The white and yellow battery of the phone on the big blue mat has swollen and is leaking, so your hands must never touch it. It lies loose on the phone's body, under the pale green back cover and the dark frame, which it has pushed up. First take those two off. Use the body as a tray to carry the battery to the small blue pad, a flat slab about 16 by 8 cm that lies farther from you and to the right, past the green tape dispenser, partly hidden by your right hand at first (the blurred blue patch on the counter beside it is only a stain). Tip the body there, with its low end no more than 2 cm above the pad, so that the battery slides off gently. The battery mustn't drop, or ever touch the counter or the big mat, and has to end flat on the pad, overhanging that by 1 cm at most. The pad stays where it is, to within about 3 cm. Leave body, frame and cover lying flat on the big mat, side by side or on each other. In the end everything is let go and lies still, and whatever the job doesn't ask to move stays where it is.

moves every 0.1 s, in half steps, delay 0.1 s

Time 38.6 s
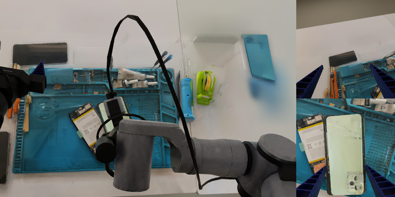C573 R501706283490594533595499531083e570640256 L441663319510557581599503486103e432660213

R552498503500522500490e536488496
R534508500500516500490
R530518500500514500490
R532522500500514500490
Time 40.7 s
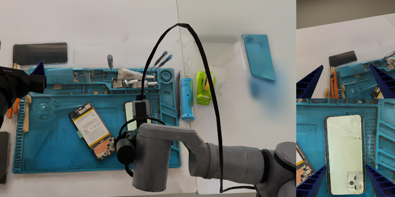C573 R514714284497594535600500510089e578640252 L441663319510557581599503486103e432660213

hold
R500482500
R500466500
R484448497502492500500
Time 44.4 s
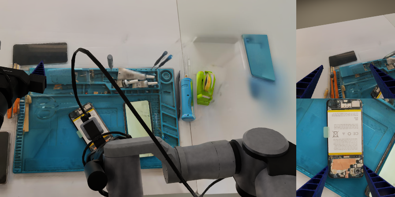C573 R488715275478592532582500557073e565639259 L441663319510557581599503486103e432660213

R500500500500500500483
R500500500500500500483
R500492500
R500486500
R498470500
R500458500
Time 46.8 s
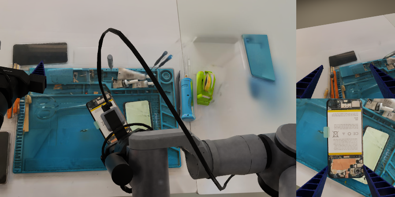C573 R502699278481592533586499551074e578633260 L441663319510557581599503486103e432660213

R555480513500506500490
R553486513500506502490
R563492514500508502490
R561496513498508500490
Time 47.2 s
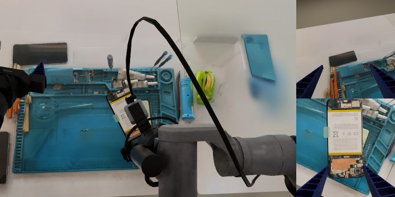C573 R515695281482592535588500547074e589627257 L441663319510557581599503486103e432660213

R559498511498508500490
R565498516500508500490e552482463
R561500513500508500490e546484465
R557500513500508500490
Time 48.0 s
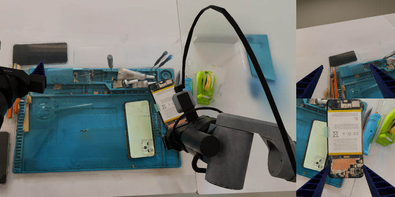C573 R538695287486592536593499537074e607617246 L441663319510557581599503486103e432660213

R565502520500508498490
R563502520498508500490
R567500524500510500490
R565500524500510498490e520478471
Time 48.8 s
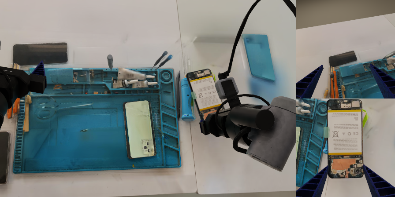C573 R564695296490592537596500527074e617604235 L441663319510557581599503486103e432660213

R564500532500510500490
R562500530500510500490
R562500530500510500490
R566500532500510500490
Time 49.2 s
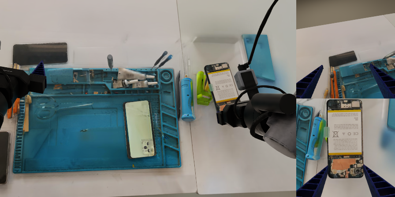C573 R575695301491592537598500522074e619600234 L441663319510557581599503486103e432660213

R564498530502510498490
R562500530500508498490
R566504530498508500490
R558502531500510500490
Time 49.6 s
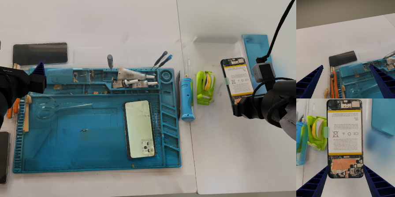C573 R587696306494593537598500517074e619599233 L441663319510557581599503486103e432660213

R556506529498508500490
R558512531496506500490
R553510525498508498490e494522506
R547512521496506500490e494526508
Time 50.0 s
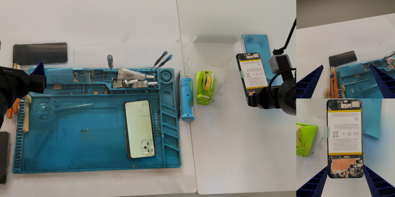C573 R598697312496594535599500513074e618601235 L441663319510557581599503486103e432660213

R545516519494504500490
R549514521496506500490
R527506514
R524506509498504500490
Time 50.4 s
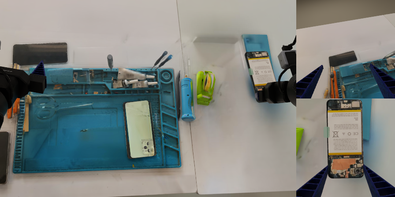C573 R606700315496595532599500512074e616605237 L441663319510557581599503486103e432660213

R521506511496504500490
R523506511
R522506509
R518506505498502500490
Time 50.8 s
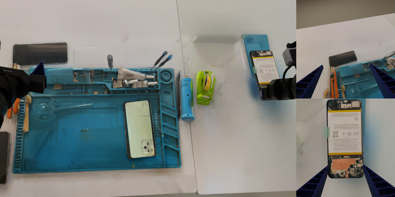C573 R610702317497595531599500510074e615607239 L441663319510557581599503486103e432660213

R514504505
R514504507498502500490
R514504505
R514504505498502500490
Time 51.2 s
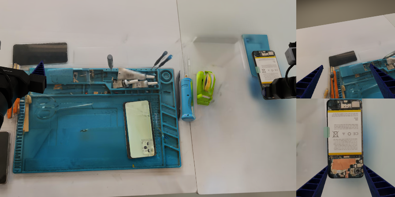C573 R613703318497596529600500510074e613608241 L441663319510557581599503486103e432660213

R510502503
R504500502
hold
hold
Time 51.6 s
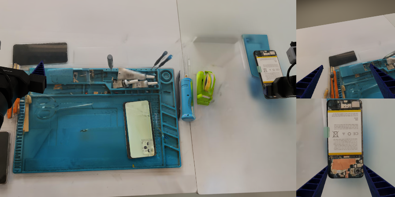C573 R614703318497596529600500509074e612609243 L441663319510557581599503486103e432660213

hold
R500500502494502500490
R500500504490502497490
R498498508488500497490
R500498506488500497490
R500498506490502499490
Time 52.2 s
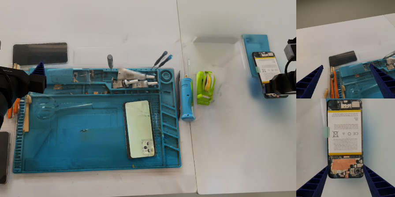C573 R613703318498598521600500509074e609610247 L441663319510557581599503486103e432660213

R502498504490502499490
R502498504490502497490
R502496506492500498490
R504494504494500500490
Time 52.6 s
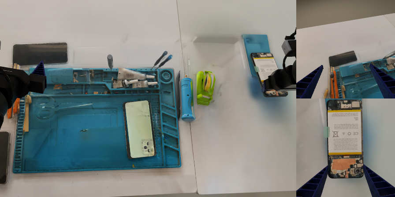C573 R613703319499599514600500508074e604611253 L441663319510557581599503486103e432660213

R504492502494502500490
R502492502494502500490
R500492504494500500490
R502492504494500498490
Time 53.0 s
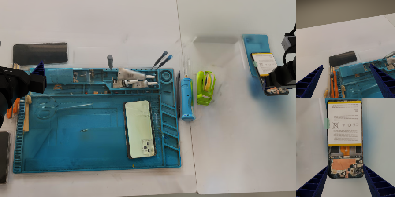C573 R613702320499600510600500508074e601611257 L441663319510557581599503486103e432660213

R502492504494500498490
R502496502
R504498500
R504500498
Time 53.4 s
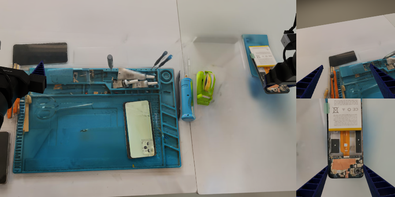C573 R613701320500600507600500508074e597611260 L441663319510557581599503486103e432660213

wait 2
R502500494
R503500488
R503500476
R502498468
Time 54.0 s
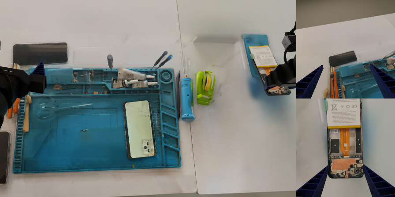C573 R613701319501600506600499508074e600610258 L441663319510557581599503486103e432660213

R502498464
R500498464
R500500464
R500500466
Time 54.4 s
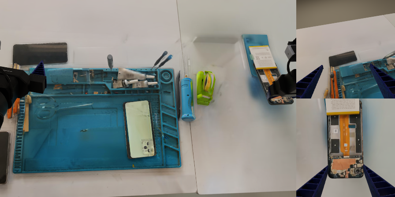C573 R614700311501600506600499508074e607609251 L441663319510557581599503486103e432660213

R500500466
R500500466
R500500466
R500498470
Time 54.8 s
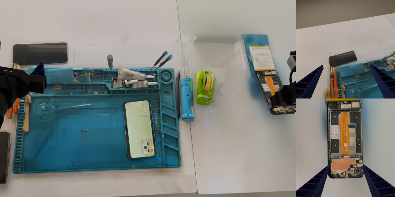C573 R615700304501600506600499508074e613606244 L441663319510557581599503486103e432660213

R499498480
R499488478514500503490
R500476472528500504490
R502482472518500501490
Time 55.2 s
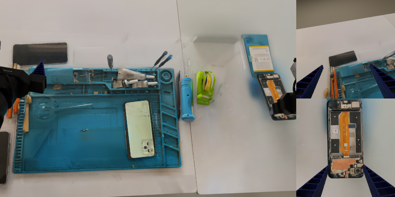C573 R616698300500599514600499508074e617602237 L441663319510557581599503486103e432660213

R493498486
R494500502
hold
hold
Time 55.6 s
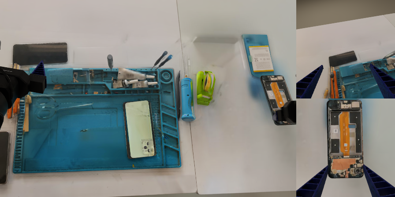C573 R615697297499598518600499508074e620596231 L441663319510557581599503486103e432660213

R478498499506500500490
R456496494512498503490
R437494486514496503490
R431494484516498501490
R423494482516496503490
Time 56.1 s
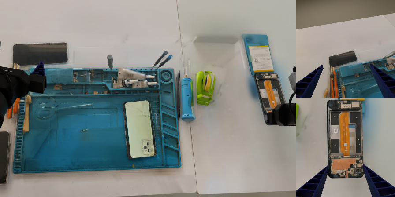C573 R607696297499596527600499507074e621592228 L441663319510557581599503486103e432660213

R451500483508496502490
R451500485504496502490
R441498487504498500490
R423500482504496500490
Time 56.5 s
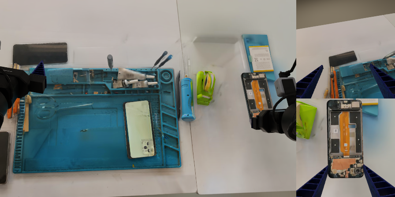C573 R596695294498594534600499508074e621590226 L441663319510557581599503486103e432660213

R451500487
R451500487502496502490
R443500487
R421500484500494502490
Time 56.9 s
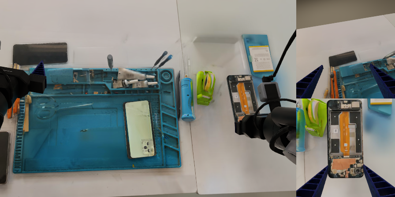C573 R585695292497593536600499509074e621594227 L441663319510557581599503486103e432660213

R450498491
R452500491e494538506
R443500489500498498490e489552511
R421500484
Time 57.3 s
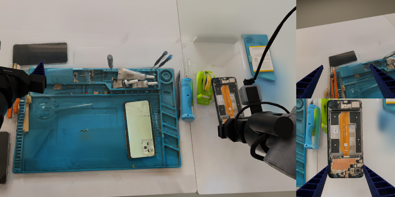C573 R574695289497593535599499512074e620601229 L441663319510557581599503486103e432660213

R452498491
R453500489502496502490
R443500489
R421500484500494502490
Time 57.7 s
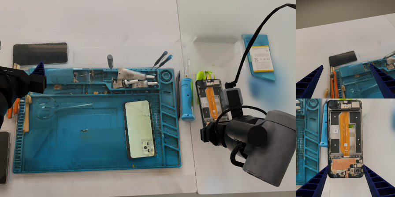C573 R562695287496593536599499513074e617609232 L441663319510557581599503486103e432660213

R452498491
R452498491
R443500489502498498490
R421498484502494502490
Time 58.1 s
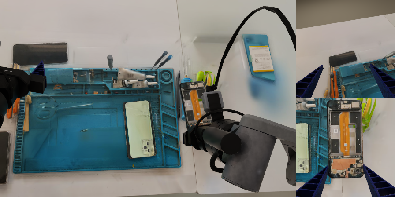C573 R551695285495593536599499515074e612617237 L441663319510557581599503486103e432660213

R455498489
R454498491e467538516
R443500489500498498490e451548523
R423500486
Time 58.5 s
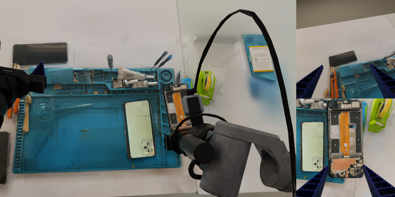C573 R540695283494593537599500517074e604626242 L441663319510557581599503486103e432660213

R456500494
R458500494502496500490
R445502489
R425500484
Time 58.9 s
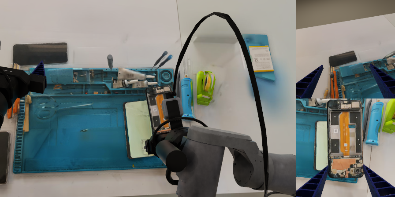C573 R530695281494593537598499518074e596632246 L441663319510557581599503486103e432660213

R458500492e466498534
R458502494500496500490e466490536
R444504493
R429504486502496500490
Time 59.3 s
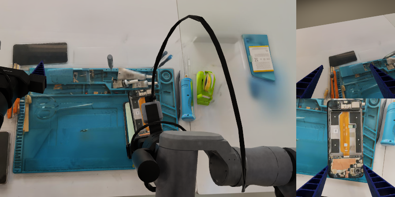C573 R517695279492593537598500520074e585635254 L441663319510557581599503486103e432660213

R435512488
R435520486500498500490e434502526
R443520489e442492529
R444526491500496498490
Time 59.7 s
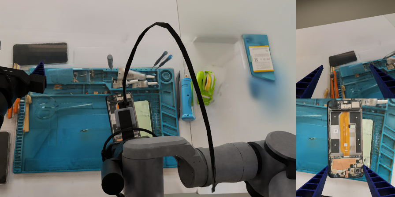C573 R503698276491592537598501521074e571638257 L441663319510557581599503486103e432660213

R443536489
R450532491
R464532494e463498508
R472532496502498500490e471492510
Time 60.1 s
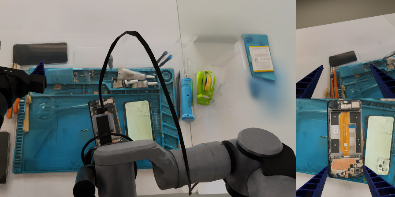C573 R492704274491593537597500523074e561640259 L441663319510557581599503486103e432660213

R478530497
R482522497
R490520499
R496520500e494494506
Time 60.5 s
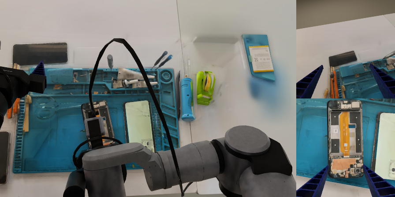C573 R488709273491592538597500524074e557639260 L441663319510557581599503486103e432660213

R500518500e495490510
R502514502
R502514500
R502514500
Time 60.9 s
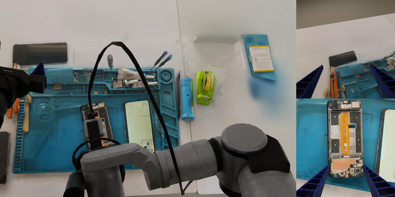C573 R487712273491592537597500524074e556638260 L441663319510557581599503486103e432660213

R502512500
R500508500
R500506500
R500504498e496492508
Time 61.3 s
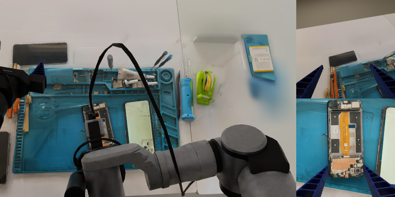C573 R487714273491592538597500524074e556639260 L441663319510557581599503486103e432660213

Re496492508
hold
hold
hold
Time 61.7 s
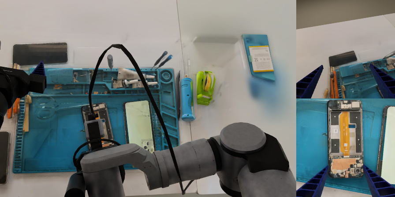C573 R487714273491592538597500524074e556638261 L441663319510557581599503486103e432660213

R502500500500500500519
R502500500500500500519
R500498500500500500515
hold
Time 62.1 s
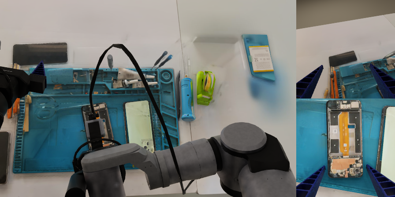C573 R488714273491592538597500524090e556638261 L441663319510557581599503486103e432660213

R498474500
R500450500
R513418513500500500506
R531400520500500500506e528446540
